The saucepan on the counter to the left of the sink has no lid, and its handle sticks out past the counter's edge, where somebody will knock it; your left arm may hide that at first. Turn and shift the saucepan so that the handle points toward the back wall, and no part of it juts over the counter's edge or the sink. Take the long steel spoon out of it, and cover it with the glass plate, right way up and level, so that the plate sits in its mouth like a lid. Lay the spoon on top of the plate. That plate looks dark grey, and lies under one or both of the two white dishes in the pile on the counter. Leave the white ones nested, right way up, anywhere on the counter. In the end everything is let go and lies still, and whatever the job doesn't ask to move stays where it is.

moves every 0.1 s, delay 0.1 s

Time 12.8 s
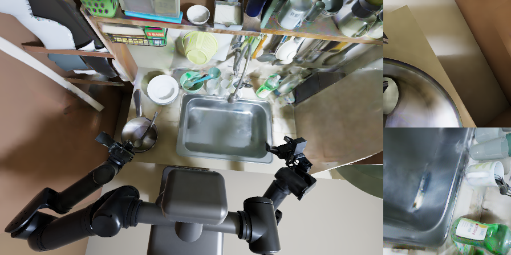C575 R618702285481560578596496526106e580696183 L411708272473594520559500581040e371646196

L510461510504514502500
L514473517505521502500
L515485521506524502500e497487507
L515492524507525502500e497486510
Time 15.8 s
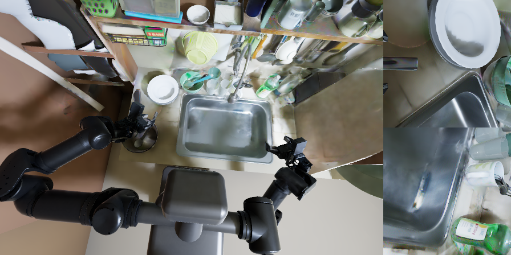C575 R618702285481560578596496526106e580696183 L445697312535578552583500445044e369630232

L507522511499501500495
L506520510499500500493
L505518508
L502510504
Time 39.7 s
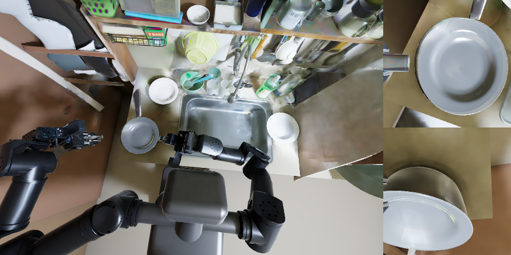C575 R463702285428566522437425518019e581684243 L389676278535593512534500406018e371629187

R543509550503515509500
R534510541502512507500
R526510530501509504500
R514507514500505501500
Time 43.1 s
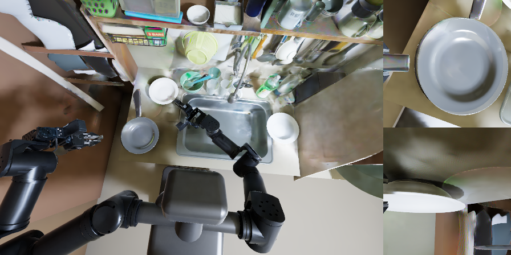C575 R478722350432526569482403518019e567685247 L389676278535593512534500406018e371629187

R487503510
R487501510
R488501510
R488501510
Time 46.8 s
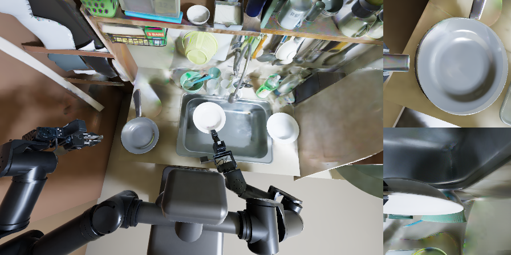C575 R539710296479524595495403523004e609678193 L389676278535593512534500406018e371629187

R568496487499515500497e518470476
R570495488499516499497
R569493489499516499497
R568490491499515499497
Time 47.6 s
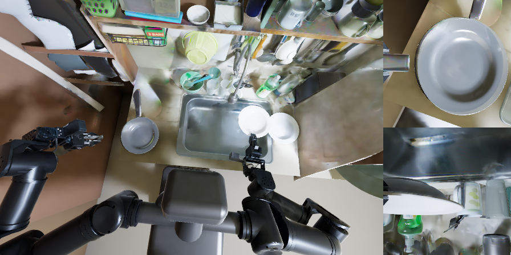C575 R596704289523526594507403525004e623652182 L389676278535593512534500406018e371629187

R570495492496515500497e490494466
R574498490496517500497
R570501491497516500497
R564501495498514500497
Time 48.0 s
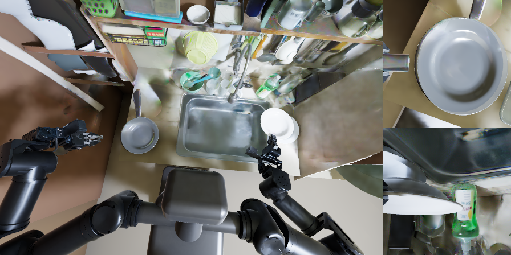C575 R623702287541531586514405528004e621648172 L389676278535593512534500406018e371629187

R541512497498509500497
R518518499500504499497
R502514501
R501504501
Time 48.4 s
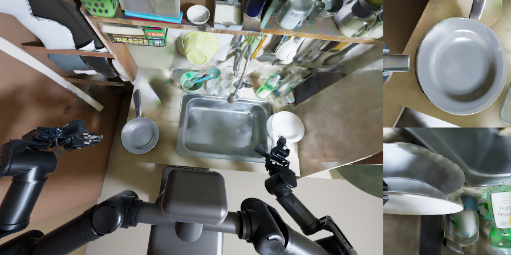C575 R637708285550533580518406528004e620651171 L389676278535593512534500406018e371629187

R501498502
R501498501
hold
hold
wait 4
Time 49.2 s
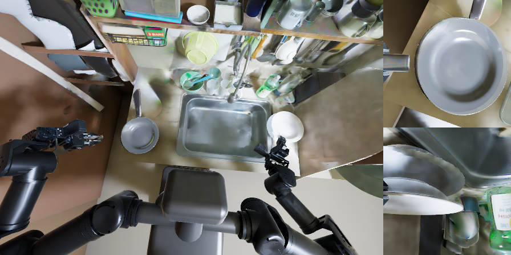C575 R637708286550533580517405528004e620651172 L389676278535593512534500406018e371629187

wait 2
R502511502
R503522504
R503523503499500501508
R501517503
R501505503495500503514
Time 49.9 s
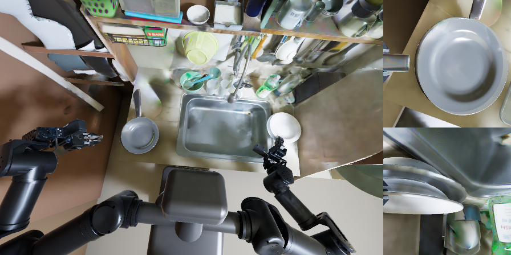C575 R638715287550533580517406528004e620653174 L389676278535593512534500406018e371629187

R501499503490500507512
R500496503486500509509
R500502499482500511500
R500503499482499510500
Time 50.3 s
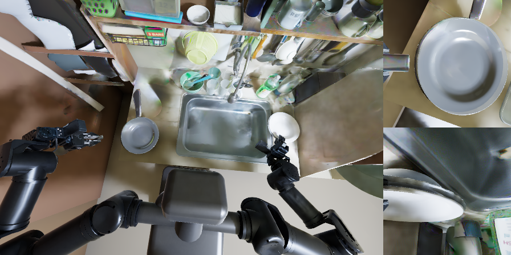C575 R638715288546551573527414543016e623649177 L389676278535593512534500406018e371629187

R500502500483500510500
R498502497489500507500
R499500496494500503500
R495505490496500502500
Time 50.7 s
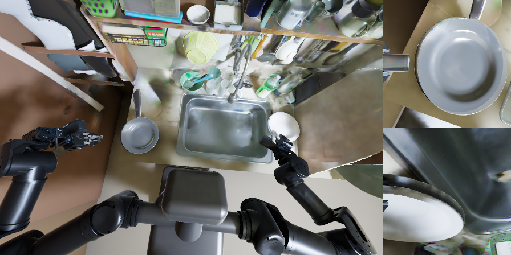C575 R638715288539568562536427558016e626644180 L389676278535593512534500406018e371629187

R493504488
R488501481
R485498474
R479485477501497501500
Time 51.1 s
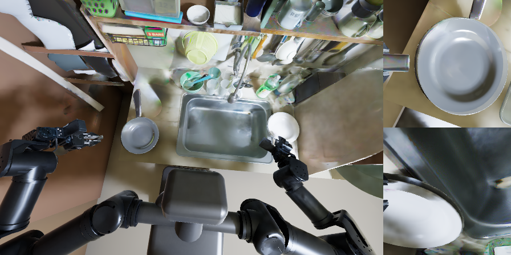C575 R635714283539569561535427559016e624643176 L389676278535593512534500406018e371629187

R475475481503494499500
R478476487503494499500
R482483490502495500500
R492492493e492500486
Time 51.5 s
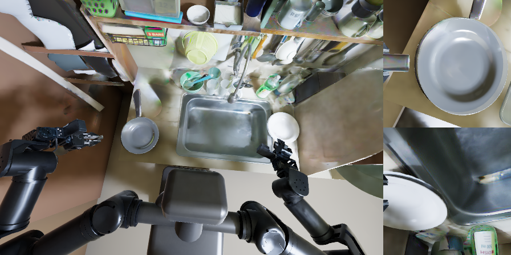C575 R627703279535564568529423557016e620641167 L389676278535593512534500406018e371629187

R497502494e495502493
R499506496
R499505497
R499505497
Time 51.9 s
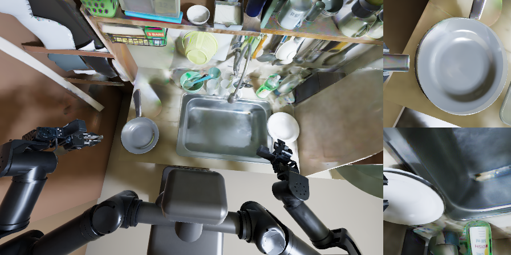C575 R625701278534563570527422557016e619641164 L389676278535593512534500406018e371629187

R499505497
R500504497
R500502498
hold
hold
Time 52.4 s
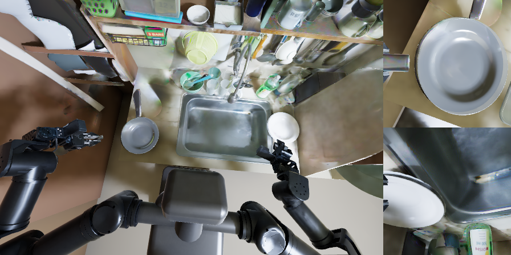C575 R625702278534564569528423557016e619641164 L389676278535593512534500406018e371629187

hold
L513503504
L527506509
L547510515499501502490
L559512520499501503490
L567513521499503503490
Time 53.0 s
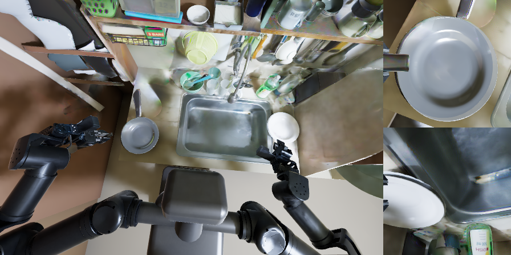C575 R625702278534564569528423557016e619641164 L401680283534593513536500407018e369629196

L566512522499502503490
L566512522499502503490
L565511523500503503490
L562511523500503503490
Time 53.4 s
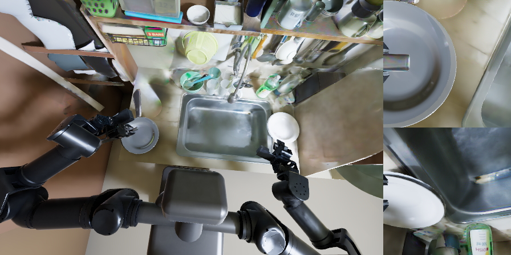C575 R625702278534564569528423557016e619641164 L429686291530595510536499407018e368628224

L559512524500501503490
L550518520
L543524516
L533530511e524497536
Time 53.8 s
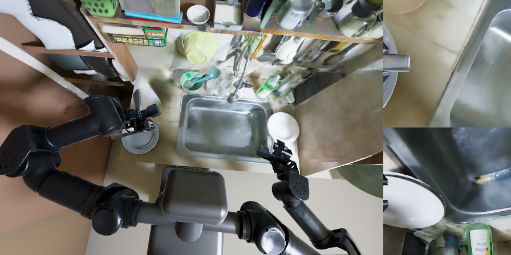C575 R625702278534564569528423557016e619641164 L451692300528595511535501406018e377623253

L527533508e521499529
L514527505
L509522502
L503519500
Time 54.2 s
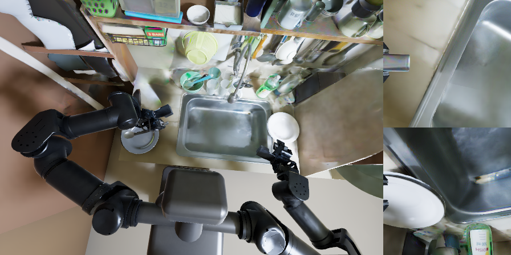C575 R625702278534564569528423557016e619641164 L461703303528595511534500406018e385623263

L501516499
L499509499
L499504499
L499503499
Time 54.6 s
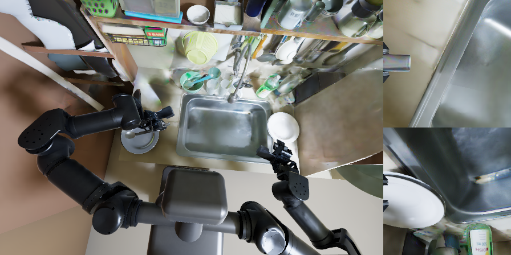C575 R625702278534564569528423557016e619641164 L462707303528595510534500406018e385625264

L499503499
L499503499
L498503499
L498503499
L499502499
L499502499
L499503499
L499502499
L499502499
L499502499
L499502499
L499502499499500501519
L499502499499500501519
L500501499500500500516
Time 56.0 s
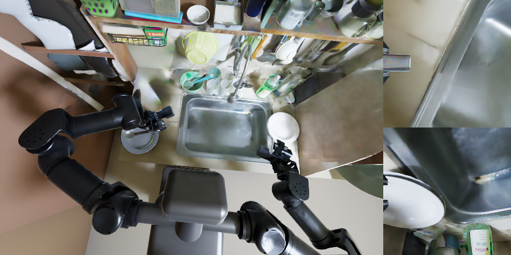C575 R625702278534564569528423557016e619641164 L462708303527596510534500406025e386625264

L500498501500500500505
hold
hold
L501499501
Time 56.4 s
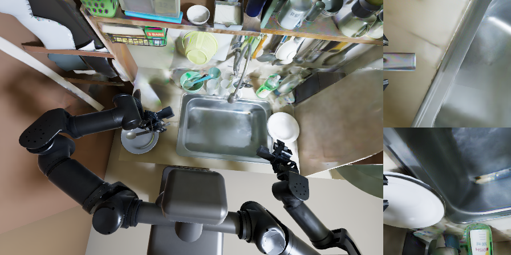C575 R625702278534564569528423557016e619641164 L461708303527596509534499406036e386625264

L501499501500500500484
L500499501500500500484
L500499500501500500489
hold
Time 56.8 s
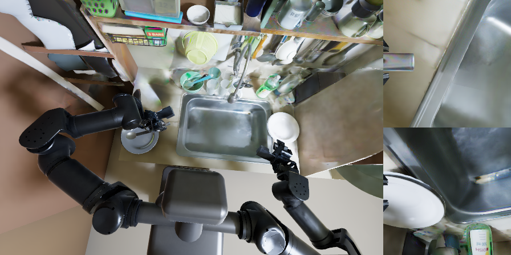C575 R625702278534564569528423557016e619641164 L462708303527596510534500406022e386625264

hold
hold
hold
L500500500500500500519
L500500500500500500519
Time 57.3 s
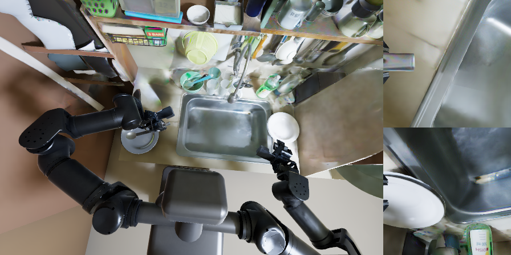C575 R625702278534564569528423557016e619641164 L462708303527596510534500406023e386625264

L500487500500500500514
L500475500
L492461500501501499500
L484455496502501498500
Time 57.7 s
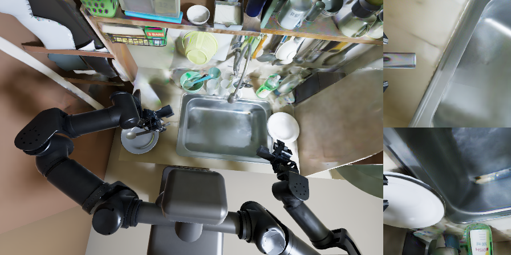C575 R625702278534564569528423557016e619641164 L461702302527596509534499406040e384623262

L467456492503499496500
L455461487503499494500
L450466485504499494500
L452468483504499494500
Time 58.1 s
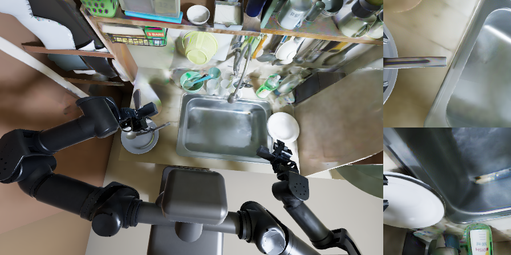C575 R625702278534564569528423557016e619641164 L446685298533594510533499406040e374622245

L464476486503499495500
L475483491502499497500
L489492496
L497497500
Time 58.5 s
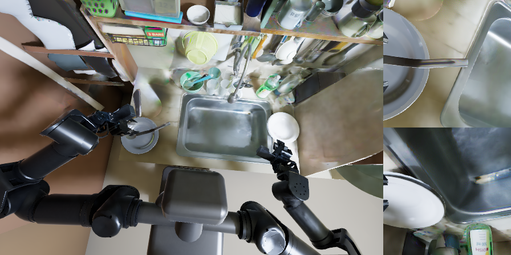C575 R625702278534564569528423557016e619641164 L433676293538592513534499406040e367628225

hold
hold
hold
hold
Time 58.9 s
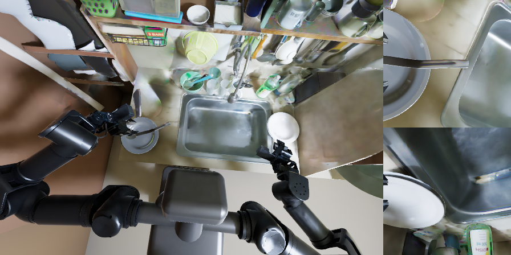C575 R625702278534564569528423557016e619641164 L432676293538591514534500406040e367628224

hold
hold
hold
hold
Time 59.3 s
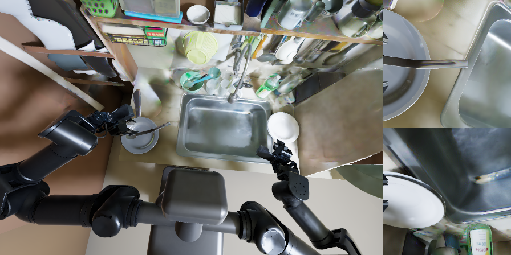C575 R625702278534564569528423557016e619641164 L433676293538591514534500406040e367628224

hold
hold
hold
hold
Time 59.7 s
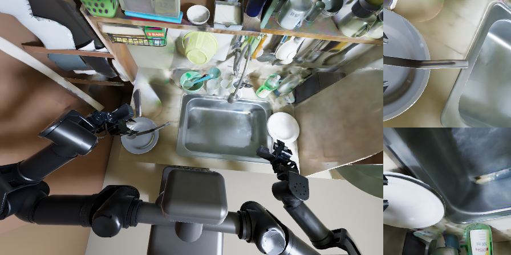C575 R625702278534564569528423557016e619641164 L433676293538591514534500406040e367628224

done
